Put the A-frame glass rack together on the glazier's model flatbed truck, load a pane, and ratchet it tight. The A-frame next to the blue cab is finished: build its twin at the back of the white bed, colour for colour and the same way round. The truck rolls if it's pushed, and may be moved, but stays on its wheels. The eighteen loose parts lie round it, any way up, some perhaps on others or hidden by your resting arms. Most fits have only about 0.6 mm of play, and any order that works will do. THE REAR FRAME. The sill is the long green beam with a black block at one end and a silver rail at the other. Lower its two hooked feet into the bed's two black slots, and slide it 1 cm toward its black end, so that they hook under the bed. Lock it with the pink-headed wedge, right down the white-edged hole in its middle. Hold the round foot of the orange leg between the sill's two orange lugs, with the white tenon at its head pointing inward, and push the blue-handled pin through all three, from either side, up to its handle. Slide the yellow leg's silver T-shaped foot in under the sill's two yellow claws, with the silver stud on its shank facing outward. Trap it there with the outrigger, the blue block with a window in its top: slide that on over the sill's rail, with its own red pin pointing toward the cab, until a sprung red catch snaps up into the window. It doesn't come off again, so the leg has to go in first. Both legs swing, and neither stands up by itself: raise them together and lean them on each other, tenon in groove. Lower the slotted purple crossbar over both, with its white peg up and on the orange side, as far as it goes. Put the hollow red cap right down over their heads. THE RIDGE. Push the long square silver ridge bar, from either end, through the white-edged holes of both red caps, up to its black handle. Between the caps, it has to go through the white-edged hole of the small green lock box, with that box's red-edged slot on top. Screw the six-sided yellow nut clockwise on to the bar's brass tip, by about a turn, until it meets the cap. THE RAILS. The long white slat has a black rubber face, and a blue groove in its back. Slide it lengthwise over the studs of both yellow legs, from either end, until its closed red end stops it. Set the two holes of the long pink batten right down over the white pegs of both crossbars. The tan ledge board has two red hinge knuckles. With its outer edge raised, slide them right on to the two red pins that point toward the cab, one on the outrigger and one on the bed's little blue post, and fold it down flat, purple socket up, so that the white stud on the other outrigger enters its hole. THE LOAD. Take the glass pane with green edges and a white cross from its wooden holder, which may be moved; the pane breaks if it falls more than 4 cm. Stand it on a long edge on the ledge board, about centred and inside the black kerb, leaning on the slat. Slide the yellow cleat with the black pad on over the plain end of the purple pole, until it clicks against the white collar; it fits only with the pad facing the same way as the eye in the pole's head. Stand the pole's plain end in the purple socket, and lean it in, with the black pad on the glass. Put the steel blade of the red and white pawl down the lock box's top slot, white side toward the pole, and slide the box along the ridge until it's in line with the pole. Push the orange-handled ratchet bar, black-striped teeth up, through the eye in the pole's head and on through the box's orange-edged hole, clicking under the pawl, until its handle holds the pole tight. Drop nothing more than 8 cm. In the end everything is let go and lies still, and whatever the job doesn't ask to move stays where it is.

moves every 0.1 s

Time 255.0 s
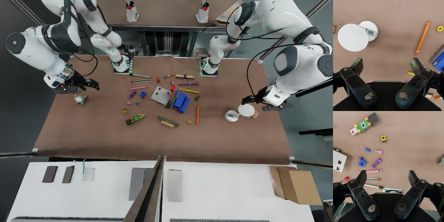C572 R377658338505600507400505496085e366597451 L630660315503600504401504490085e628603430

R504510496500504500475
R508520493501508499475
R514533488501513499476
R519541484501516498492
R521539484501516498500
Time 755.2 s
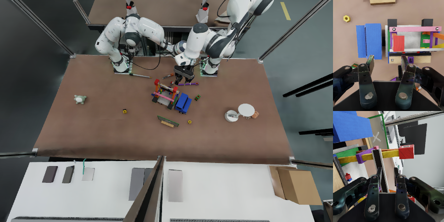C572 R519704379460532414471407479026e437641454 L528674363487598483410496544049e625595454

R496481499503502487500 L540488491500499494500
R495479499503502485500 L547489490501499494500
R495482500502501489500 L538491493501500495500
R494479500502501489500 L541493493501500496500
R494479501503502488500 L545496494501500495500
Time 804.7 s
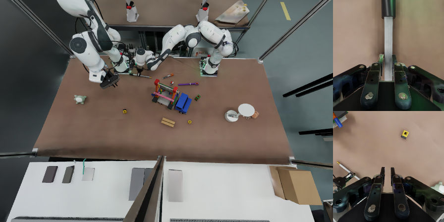C572 R401679359498600506420502440012e361595467 L420763445472596505517500598014e548658463

L501477500
L503462498501497501490
L505449496502494502490
L507454495502494501490
L514455494504488502490
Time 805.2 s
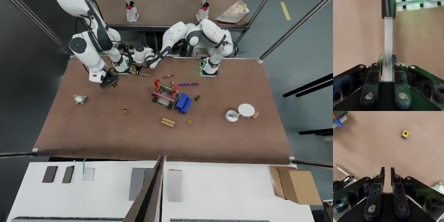C572 R401679359498600506420502440012e361595467 L418752445470595505512499599014e550653463

L517458493506483503490
L520458493507478504490
L520455492508476506490
L520454492509475507490
L521454493510475508490
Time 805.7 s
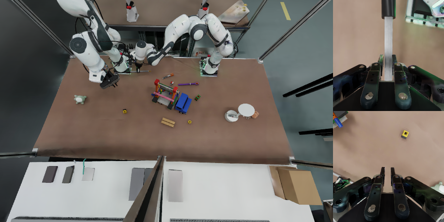C572 R401679359498600506420502440012e361595467 L420739441464593504486490598014e554641463

L522454493511475508490
L523455493511475508490
L523455493511475509490
L523455493512475509490
L523455494512476509490
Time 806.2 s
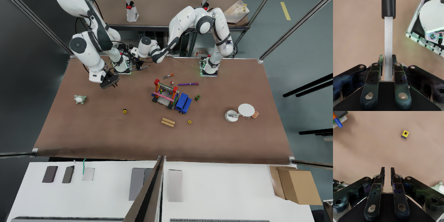C572 R401679359498600506420502440012e361595467 L423724437455589505459474587014e561629463

L524456494513476509490
L524456493513476509490
L524456492513476510490
L524456492514477510490
L524456492514477510490
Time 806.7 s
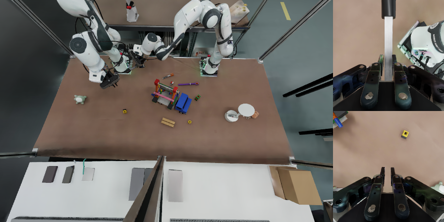C572 R401679359498600506420502440012e361595467 L427710433444583505440456566014e569620463

L525457491515478510490
L525457490515478510490
L526458488516478510490
L527459487517478510490
L529461486517479511490
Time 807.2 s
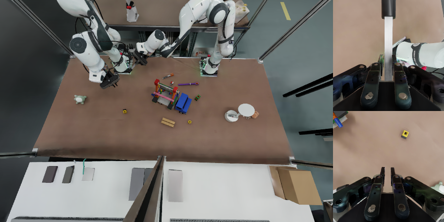C572 R401679359498600506420502440012e361595467 L430696429434575505432438538014e577612462

L530463485517479511490
L532465484518480511490
L534467483518480510490
L536468481518481510490
L537470479518482510490
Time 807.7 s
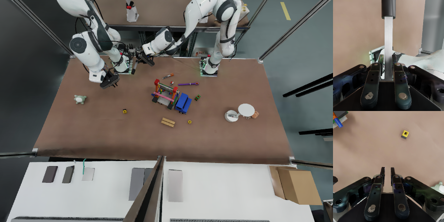C572 R401679359498600506420502440012e361595467 L436684422424565505435424505014e585607460

L538472478518482510490
L539474477517483510490
L540476477517484510490
L540477478518485510490
L540478479519486509490
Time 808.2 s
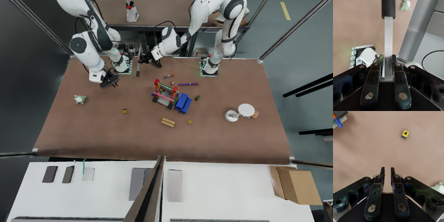C572 R401679359498600506420502440012e361595467 L444675412416554504448420471014e593603458

L540478480519487509490
L540478480520487510490
L541478480521487510490
L541479480521488510490
L541479480522488510490
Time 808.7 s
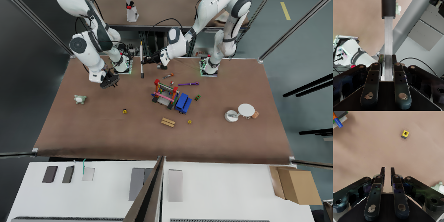C572 R401679359498600506420502440012e361595467 L451668404410543503462424446014e600600457

L541479480523488509490
L541479480524489509490
R511494501500498496536 L541479480525489509490
R522489502501495491536 L541480480525490510490
R533483503500492487534 L539481482524490509490
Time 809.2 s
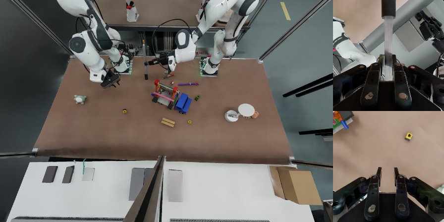C572 R405677360504600507421507439032e361595466 L461659393405530503479442421014e608597456

R538480504500490484522 L537483484523491509490
R534481504499491486509 L533486489519493507490
R535482504499491486500 L532487489519493507490
R538483505498491485500 L531487488519493507490
R536486504498491485500 L530487489518493507490
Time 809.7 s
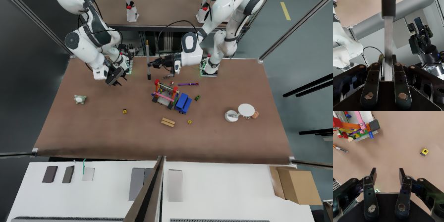C572 R421671362522597509432522430048e360595466 L468653387403522503489461408014e613596456

R538487503497491484500 L531487487519494507490
R540487503496491483500 L533486486520494508490
R534489502496492485500 L531488488518494507490
R536490502496493483500 L533488486520494507490
R538490503496493481500 L534487484522494508490
